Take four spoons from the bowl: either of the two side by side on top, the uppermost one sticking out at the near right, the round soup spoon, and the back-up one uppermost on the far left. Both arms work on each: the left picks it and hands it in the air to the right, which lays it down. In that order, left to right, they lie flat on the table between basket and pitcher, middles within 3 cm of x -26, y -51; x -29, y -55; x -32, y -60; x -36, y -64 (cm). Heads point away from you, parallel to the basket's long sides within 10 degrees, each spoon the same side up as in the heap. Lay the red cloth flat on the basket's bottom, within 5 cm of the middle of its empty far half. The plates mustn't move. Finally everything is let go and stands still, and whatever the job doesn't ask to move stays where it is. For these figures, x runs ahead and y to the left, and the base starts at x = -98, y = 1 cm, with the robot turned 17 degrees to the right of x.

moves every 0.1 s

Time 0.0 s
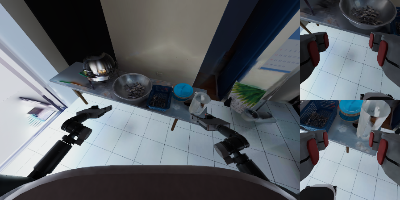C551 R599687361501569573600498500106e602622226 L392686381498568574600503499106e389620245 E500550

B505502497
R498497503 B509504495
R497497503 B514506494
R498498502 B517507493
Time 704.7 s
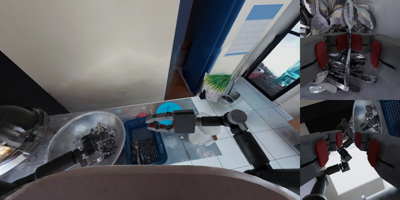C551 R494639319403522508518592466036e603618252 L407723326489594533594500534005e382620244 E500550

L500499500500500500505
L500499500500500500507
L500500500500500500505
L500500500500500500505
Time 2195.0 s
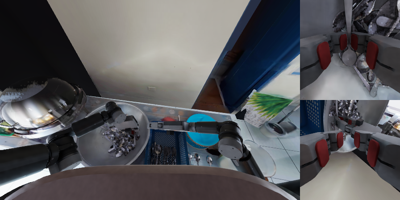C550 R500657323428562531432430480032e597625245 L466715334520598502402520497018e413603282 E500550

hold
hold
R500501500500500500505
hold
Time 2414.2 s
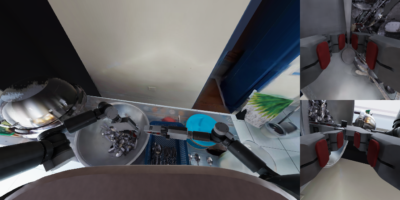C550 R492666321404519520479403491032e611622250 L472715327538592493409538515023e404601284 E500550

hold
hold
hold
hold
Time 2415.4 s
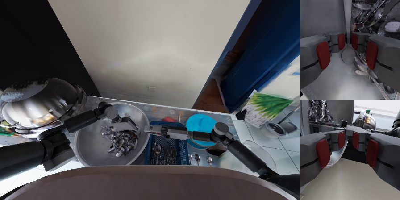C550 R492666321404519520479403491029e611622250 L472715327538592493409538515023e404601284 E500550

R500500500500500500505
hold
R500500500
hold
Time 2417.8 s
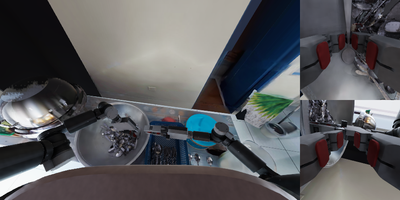C550 R492666321404519520479403491033e611622250 L472715327538592493409538515023e404601284 E500550

hold
hold
hold
hold
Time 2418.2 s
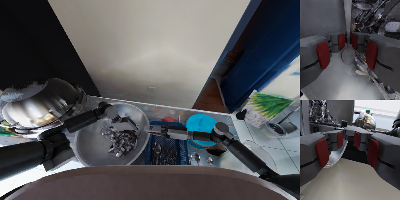C550 R492666321404519520479403491030e611622250 L472715327538592493409538515023e404601284 E500550

hold
hold
R500500500500500500505
hold
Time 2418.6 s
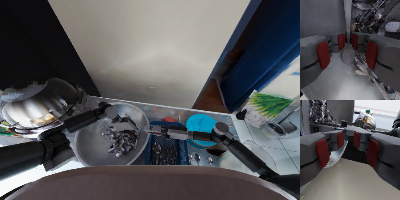C550 R492666321404519520479403491030e611622250 L472715327538592493409538515023e404601284 E500550

hold
R500500500500500500506
hold
hold
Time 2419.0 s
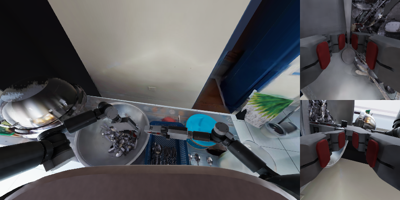C550 R492666321404519520479403491024e611622250 L472715327538592493409538515023e404601284 E500550

R500500500500500500506
hold
hold
R500500500500500500506
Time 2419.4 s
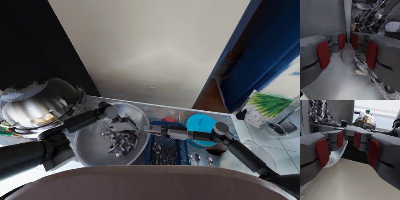C550 R492666321404519520479403491033e611622250 L472715327538592493409538515023e404601284 E500550

hold
hold
R500501500500500500505
hold
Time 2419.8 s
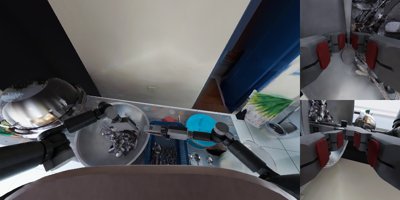C550 R492666321404519520479403491029e611622250 L472715327538592493409538515023e404601284 E500550

hold
hold
hold
hold
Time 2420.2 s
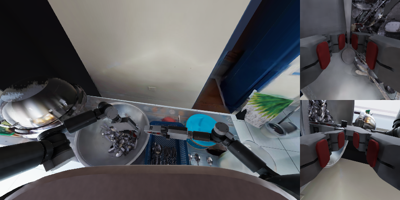C550 R492666321404519520479403491027e611622250 L472715327538592493409538515023e404601284 E500550

hold
R500500500500500500506 L500499500
L500499500500500499500
hold
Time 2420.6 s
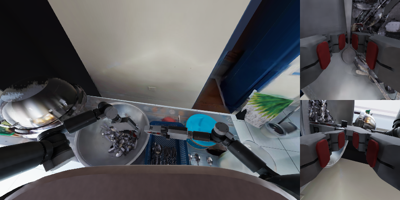C550 R492666321404519520479403491029e611622250 L472715327538592493409539515024e404601284 E500550

R500500500500500500506
hold
hold
R500500500500500500505
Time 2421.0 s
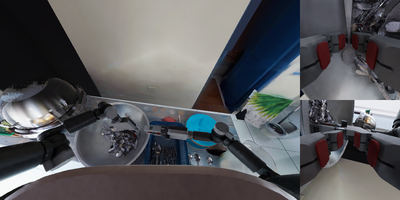C550 R492666321404519520479403491032e611622250 L472714327538592493409539515024e404601284 E500550

hold
hold
L499500500
L498500500
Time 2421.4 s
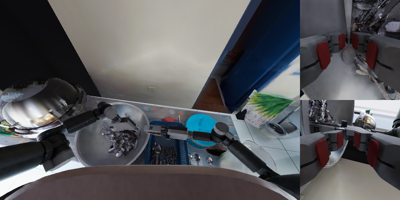C550 R492666321404519520479403491032e611622250 L472714327539592493409539515024e404602284 E500550

hold
L499500500
R500500500500500500505 L499499500500500500505
L499499500500500500505
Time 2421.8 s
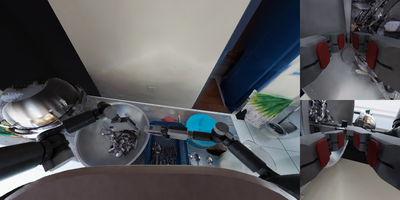C550 R492666321404519520479403491028e611622250 L472714328539592493409539516026e403602284 E500550

hold
R500501500500500500505 L499500500500500500505
L498500500
L498499500
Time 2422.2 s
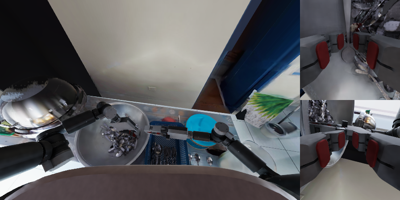C550 R492666321404519520479403491029e611622250 L471714328539592493409539516029e403602284 E500550

R500500500500500500507 L498499500500500501506
hold
L500499500
R500500500500500500506 L499499499500500500505
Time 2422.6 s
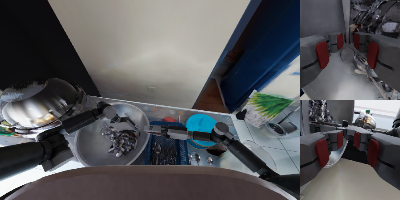C550 R492666321404519520479403491033e611622250 L471714327538592493409539515032e403602284 E500550

L499500499
L498500500500500500505
hold
hold
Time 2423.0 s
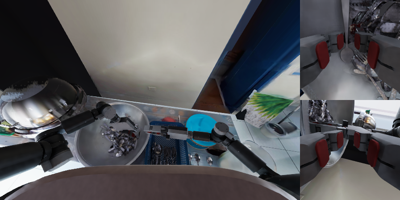C550 R492666321404519520479403491030e611622250 L470714327538592493409539515033e402602284 E500550

hold
L500500500500500500507
R500500500500500500506
hold
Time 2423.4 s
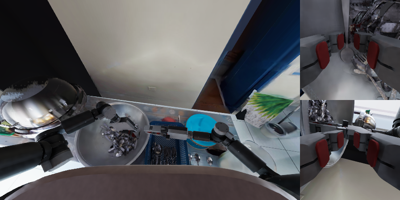C550 R492666321404519520479403491031e611622250 L470714327538592493409539515031e402602284 E500550

L500500500500500500508
R500501500500500500507
hold
L500500500500500500509
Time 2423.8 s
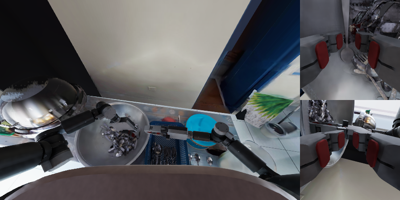C550 R492666321404519520479403491026e611622250 L470714327538592493409539515038e402602284 E500550

R500500500500500500506
hold
L500500500500500500508
R500500500500500500505
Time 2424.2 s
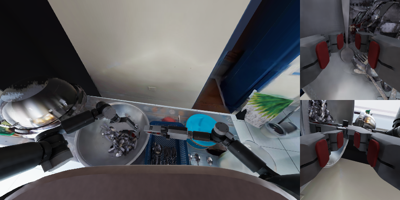C550 R492666321404519520479403491032e611622250 L470714327538592493409539515032e402602284 E500550

hold
L500501500500500500508
hold
R500501500500500500505
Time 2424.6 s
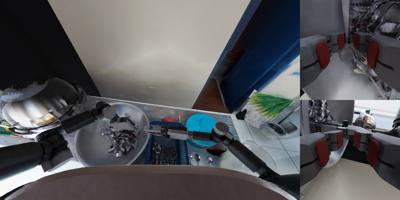C550 R492666321404519520479403491030e611622250 L470714327538592493409539515033e402602284 E500550

L500500500500500500508
hold
R500500500500500500506
L500500500500500500506
